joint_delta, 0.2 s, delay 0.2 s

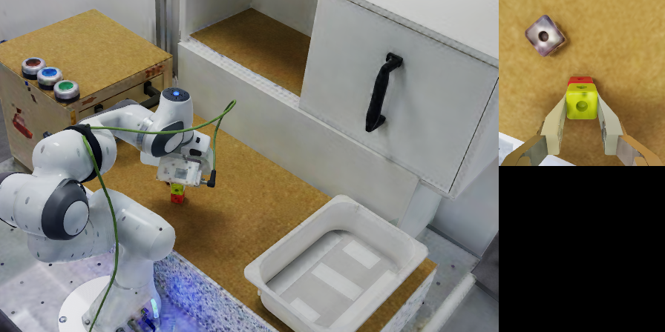R joints 8 -59 13 -172 14 119 23, 253 95 57, 8 5 -100, 53 -85 0, 33. Camera -634 -852 1275, 59 47 -66, 67 -74 7

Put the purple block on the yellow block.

R499497501497501502502513
